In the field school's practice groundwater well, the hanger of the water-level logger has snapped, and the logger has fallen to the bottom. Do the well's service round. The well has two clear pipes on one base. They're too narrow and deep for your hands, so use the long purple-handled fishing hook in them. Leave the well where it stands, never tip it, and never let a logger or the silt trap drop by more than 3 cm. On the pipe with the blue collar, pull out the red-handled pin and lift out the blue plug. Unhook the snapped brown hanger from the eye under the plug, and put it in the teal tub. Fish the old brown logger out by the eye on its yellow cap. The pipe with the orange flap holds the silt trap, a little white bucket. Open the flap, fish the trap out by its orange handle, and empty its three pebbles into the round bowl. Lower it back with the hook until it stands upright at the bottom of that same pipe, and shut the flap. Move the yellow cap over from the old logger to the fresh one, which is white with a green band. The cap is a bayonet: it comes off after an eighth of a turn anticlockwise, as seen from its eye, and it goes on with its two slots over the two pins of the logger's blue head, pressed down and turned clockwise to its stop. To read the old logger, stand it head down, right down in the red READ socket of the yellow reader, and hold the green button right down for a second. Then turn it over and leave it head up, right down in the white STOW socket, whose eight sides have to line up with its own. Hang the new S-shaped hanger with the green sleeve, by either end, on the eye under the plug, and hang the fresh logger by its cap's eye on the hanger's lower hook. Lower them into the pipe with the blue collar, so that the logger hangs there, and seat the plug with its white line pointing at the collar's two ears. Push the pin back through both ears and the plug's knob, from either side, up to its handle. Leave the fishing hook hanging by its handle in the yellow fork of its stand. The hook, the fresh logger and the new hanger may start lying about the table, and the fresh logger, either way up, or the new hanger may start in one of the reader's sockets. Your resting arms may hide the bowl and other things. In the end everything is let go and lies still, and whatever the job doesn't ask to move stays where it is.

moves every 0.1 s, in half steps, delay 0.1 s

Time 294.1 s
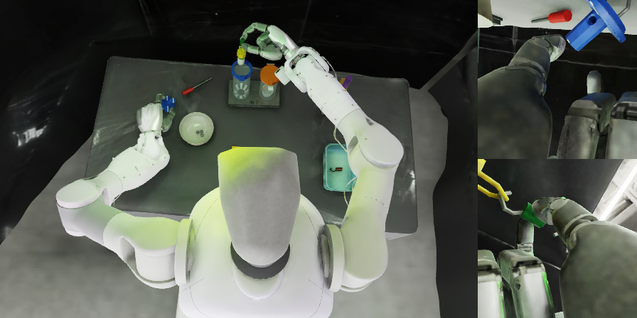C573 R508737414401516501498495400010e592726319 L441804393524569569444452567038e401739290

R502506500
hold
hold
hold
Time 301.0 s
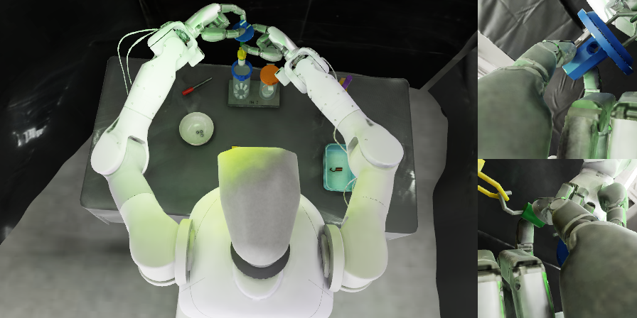C573 R508738414401516501498495400015e592727319 L507717412595530493507503600018e427729321

R500500502500500500512
R514496499500500500506
R528494499
R554494497502500498500 L502510502
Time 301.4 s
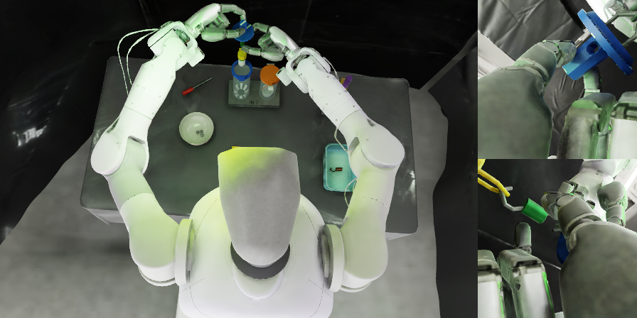C573 R511738414401517502498495400026e595726318 L507717412595530493507503600018e427730321

R570494493 L502522502
R546530466503496486496 L502540502
R513564437505490476500 L502552502
R502584424507486472493 L502564500500480502490
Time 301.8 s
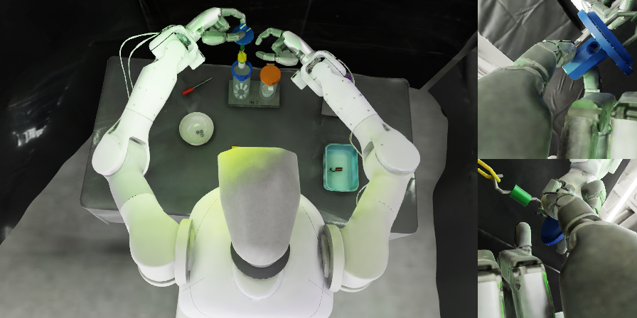C573 R520742408403524499501497400025e602725314 L507723413595530493507503600018e426732319

R502592418507486470494 L502572500500462502490
R502594414506486468492 L498584500498444500490
R502594414506486468494 L500588498500430500490
R500592416506486468495 L500588496498432500490
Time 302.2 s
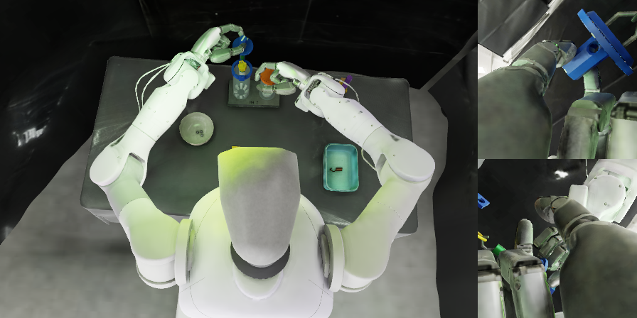C573 R520762389412547490512501401013e611725308 L508739413592530526472502596018e423741313

R500592414508486468500 L502580494498440500490e518526495
R500592416509486470500 L504570496500462500490e518514503
R500592416507486470500 L504562498502482500490
R498592414506486468500 L500546500500492500490
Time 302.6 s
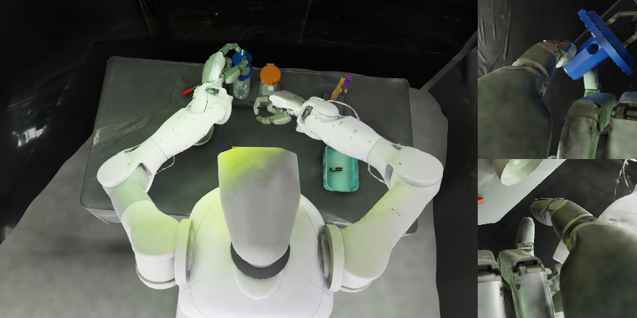C573 R520782370428567484523503403007e616725304 L508755412576530557439503579018e425747311

R498592414506486468500 L502530498
R498582424507488472500 L502514500
R499572434507490476500 L502504500
R500558460503494486500
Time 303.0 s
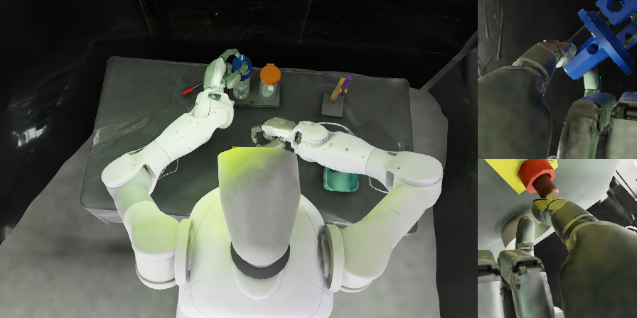C573 R520803351449584482534501406007e616727302 L508761412575531559438503578018e427749310

R499550484500496494500
R500536496
R498522500
R500516502
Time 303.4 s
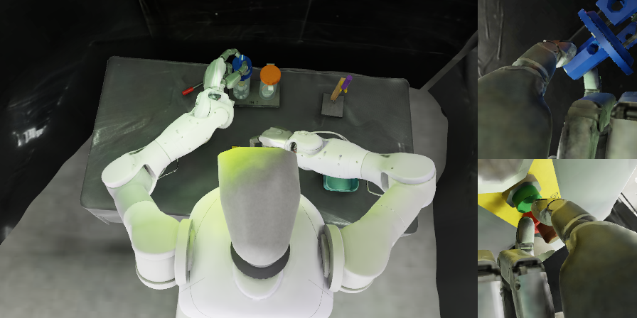C573 R520811349451585481536500407007e615729303 L508761412575531559438503578018e427749310

R500516500
R500510500
R500500500500500500500
R500500500
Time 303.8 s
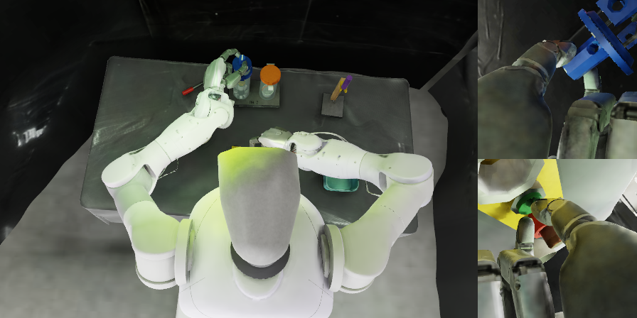C573 R519812349451585481536501407007e614730304 L508761412575531559438503578018e427749310

hold
R502504502
hold
hold
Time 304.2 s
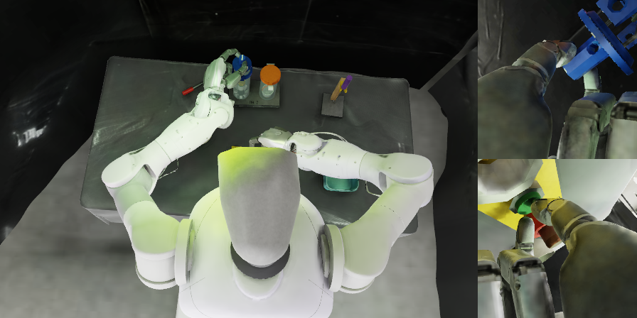C573 R519812349450585481536501407007e614730304 L508761412575531559438503578018e427749310

hold
L500506500
R502504500 L500512500
L500520500
L502524500
L502522500
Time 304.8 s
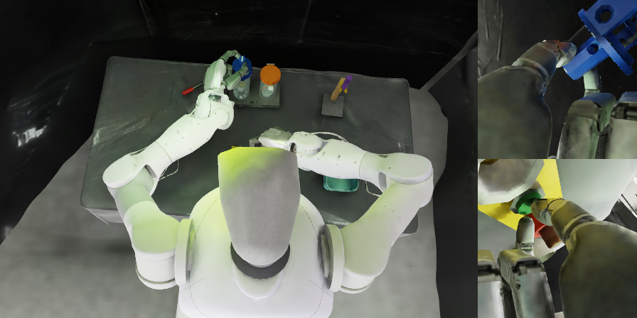C573 R519812349450585481536501407007e614730304 L508764412575530559438503578018e428750310

L500518500
L500514500
L500512500
L500506500
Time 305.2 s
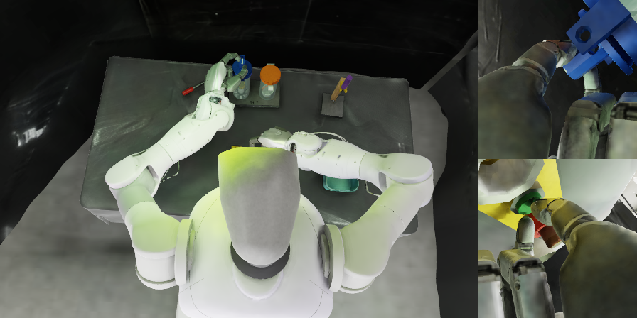C573 R519812349450585481536501407007e614730304 L508767412575530559438503578018e429752309

hold
hold
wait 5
L500502500500500500514
L500502500500500500509
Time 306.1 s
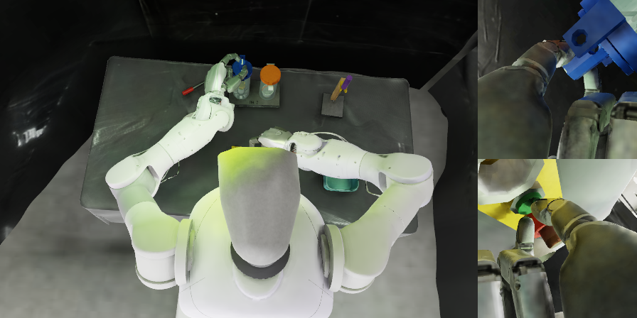C573 R519812349450585481536501407007e614730303 L508767412575531559438503578018e429752309

R500490500 L500500500500500500519
R500478500 L500500500500500500512
R500462500500502500500 L490496492500500500506
R498450502500504502500 L481492485
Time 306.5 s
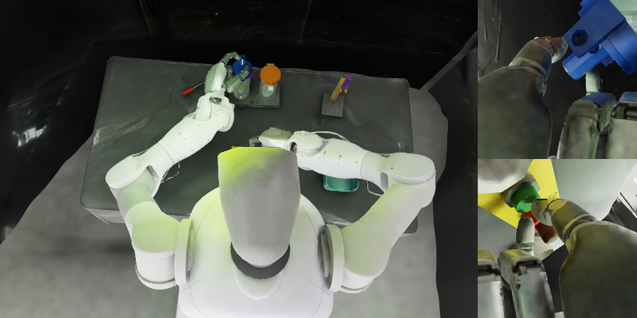C573 R519809349451585481536501407007e615729303 L508767412575530559438503578033e428752309

R490462504496514508521 L457488478
R482478505495524514521 L441482473498500502500
R476486505495526516521 L418498506488502511500
R474486505495526516513 L406512541481504519500
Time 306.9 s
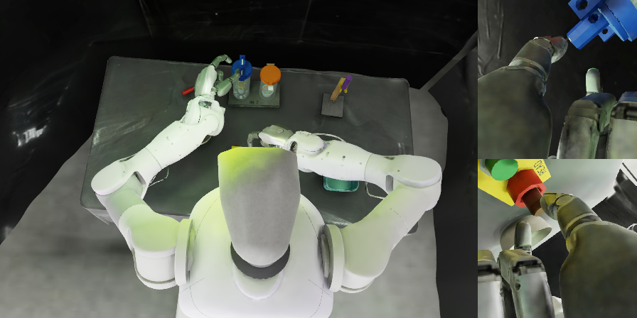C573 R516801350441580487521500402030e617728301 L496765409575535556439504579034e419748305

R482494503497520512506 L405538531481506523496
R490504504498512508500 L410566508481506525500
R496504502498506504500 L416584496481504527500
L424590492483504527500
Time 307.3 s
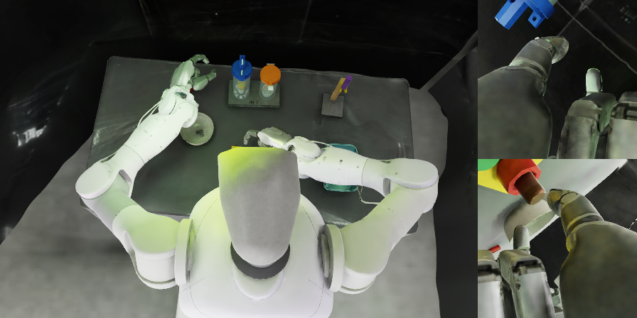C573 R513801350435576492511499401035e617731300 L477777412568556547441505580032e412743303

L428592497481504527500
L426592506481504529500e503484514
L430584507483504527500e507486518
L436576507485504525500
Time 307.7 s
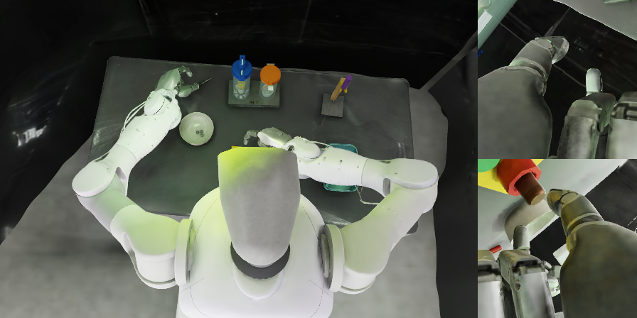C573 R513801350435575492511499401035e617731300 L461797413556575536442504581032e412741304

L454564500489504519500
L468552496491504514500
L478536497494502510500
L488520499496502504500
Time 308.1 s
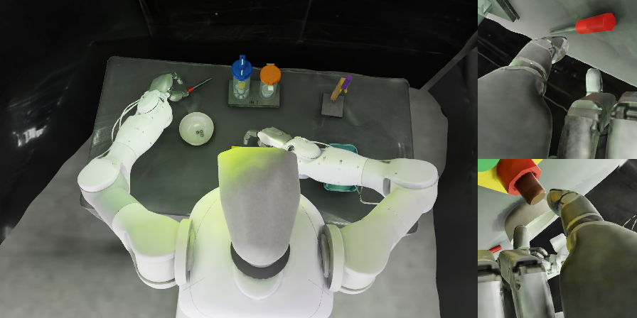C573 R513801350435575492511499401035e617731300 L453808413547583530444503583032e414741306

L496510498
hold
hold
hold
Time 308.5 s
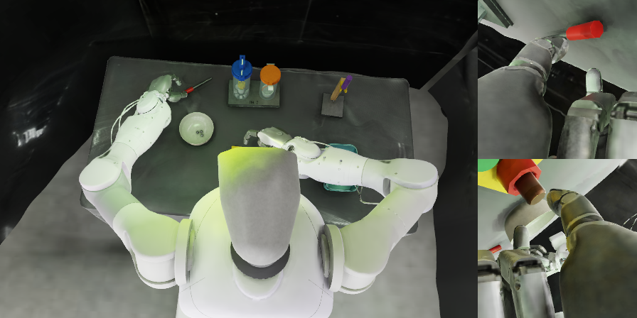C573 R513801350435575492511499401035e616732300 L452810412547583528444503583032e415742306

R490508500 L506510502
R482518499502498500500 L512520503500498502500
R474528495 L518530507500498502494
R468532496 L521538511500500502494
R474526495 L518530509
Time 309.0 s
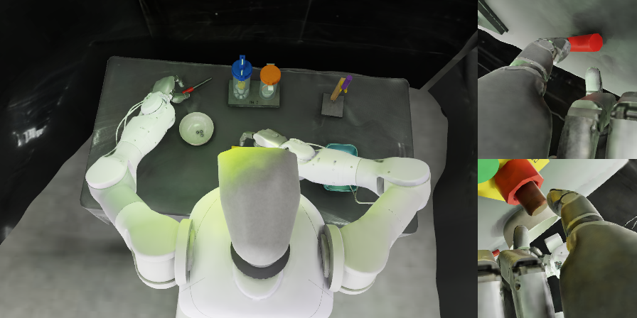C573 R508806350435575492511500401035e613734303 L455816414546584529443503582026e419744308

R484518497 L514520505
R494508498502498500490 L506510502500498500487
R498502500502498500490 L502502500500500500487
R500500500500500500481 L498500500500500500485
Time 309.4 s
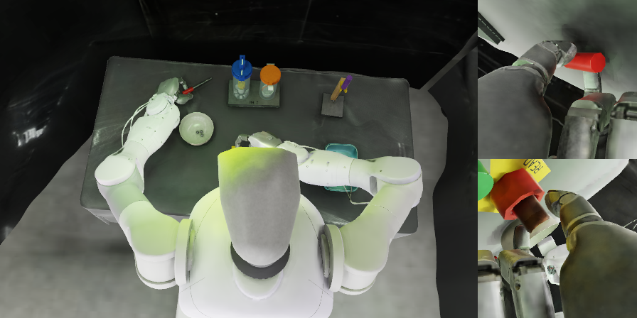C573 R506808350435575492512500401030e610737304 L457818415546584529443503582015e422746309

R500500500500500500485 L500502500500500500489
R500500500500500500481 L500502500500500500490
R500500500500500500481 L500500500500500500490
R500500500500500500481
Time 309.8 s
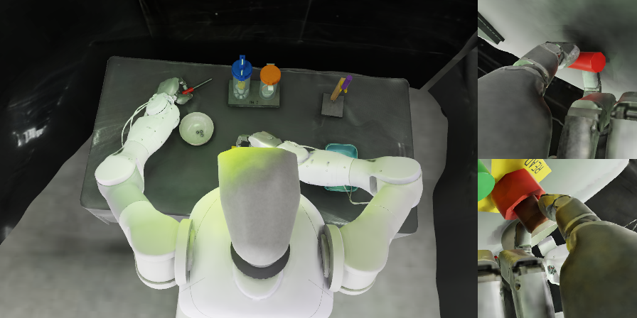C573 R506809350435575492512500401021e610736304 L457818415546584529444503582012e422746309

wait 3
R500490500 L498488500
R500478500 L498474500
R500458502 L506456492498496492490
R500440502 L515444479493492484490
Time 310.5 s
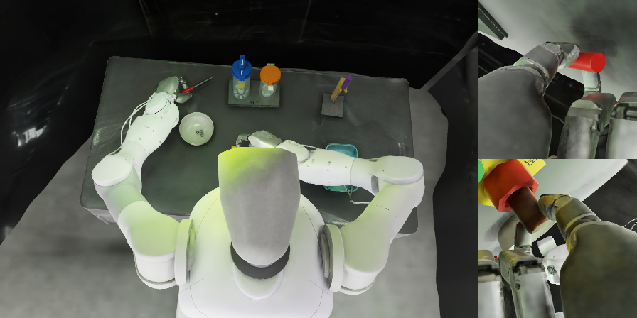C573 R506803349435575492512500401021e612734303 L458813414548583528443505582012e418744307

R513438525487502513490 L530436457483484469490
R526442549471504525490 L543434438476478455490
R535440566467504532490 L551438434471476447490
R538436574466504534490 L557440435469474443490
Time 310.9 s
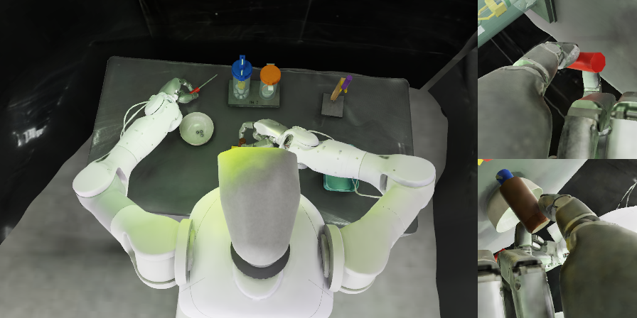C573 R509792356425564483511488401021e615731303 L466801404565572524438532572012e410741302

R538434574465504530490 L561448435467472441490e471484473
R536434574469504527490 L561458431467470439490e473484475
R536432576471506527490 L563462425467472439490
R536434574471506527490 L562468421467472439490
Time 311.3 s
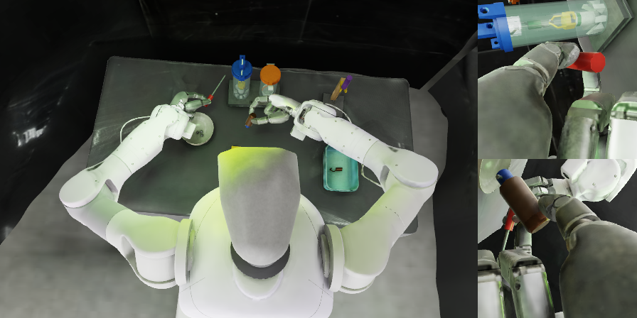C573 R518776375411537473513464408021e613729305 L482789387588538527454578542012e404740294

R534432574469506531490 L563464425467472439490
R527428571468506534490 L563464429467472439490e489506473
R515436557471506531490 L564458451469472443490e499512486
R506444546477506529490 L559454473469472447490
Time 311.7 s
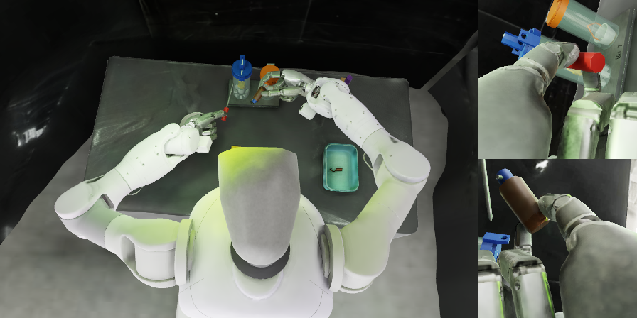C573 R524761390404507473520447417020e608729309 L496780373590504543489599513012e403743288

R503462530485504519490 L552458492476478455490
R501478518490502510490 L542468502482484465490
R500490508494502504490 L528476505487488477490
L518486503491492486490
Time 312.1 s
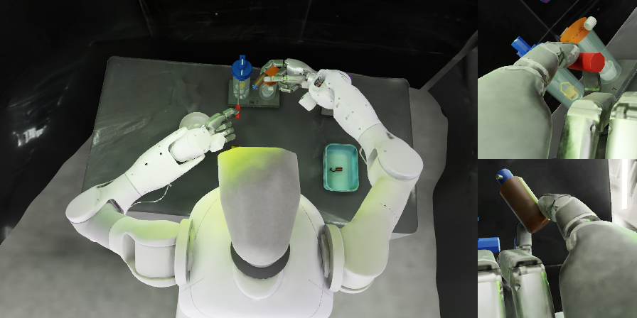C573 R524755394403496475523442421020e605730311 L504773372583489554514599499012e406750287

L508494504498498494490
hold
hold
hold
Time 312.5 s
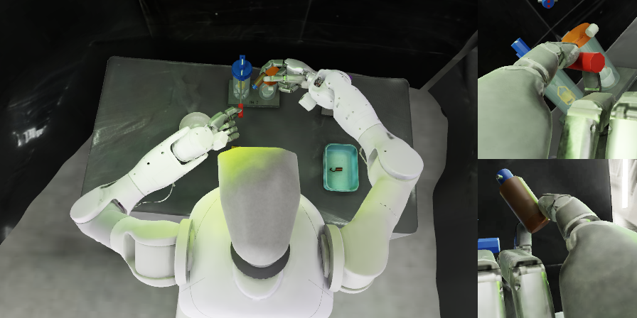C573 R524755394403496475523442422020e605730311 L505772373582486556518598497012e408752287

hold
L500498502498502500490
L500498504496504500490
L500498504
L500498504496504500490
L500500508
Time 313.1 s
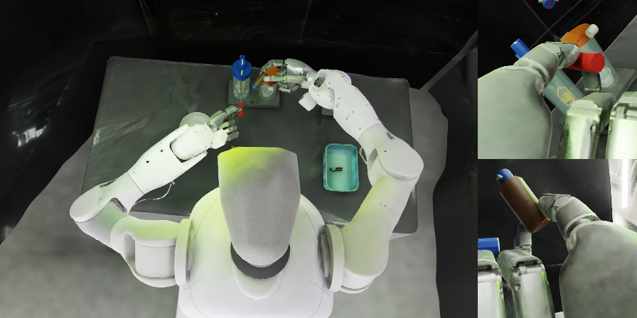C573 R524755394403496475523442422020e605730311 L505772373583488555518598495012e408751288

L501498514
L503498514
L503498516
L502500508
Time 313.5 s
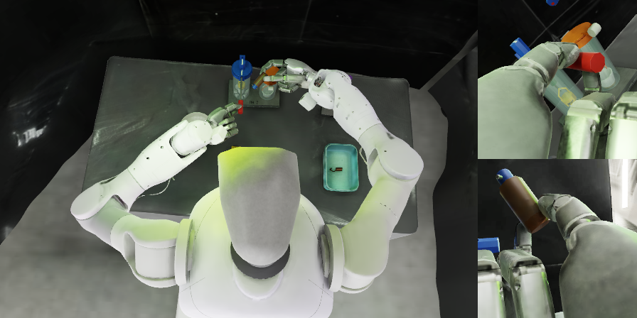C573 R524755394403496475523442422020e605730311 L505772376583488554518598494012e409750290

Le496492506
Le496492504
hold
hold
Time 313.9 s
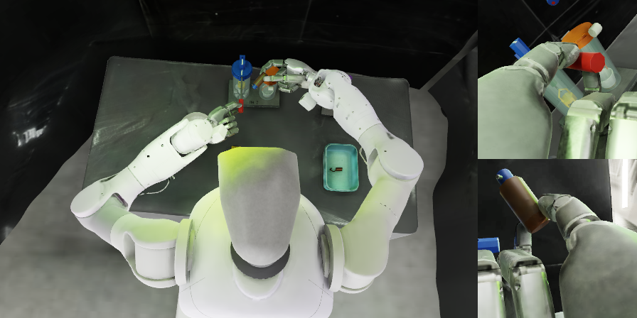C573 R524755394403496475523442422020e605730311 L506772377583488554518598494012e409750291

hold
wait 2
L501500512
L499500522
L501498528
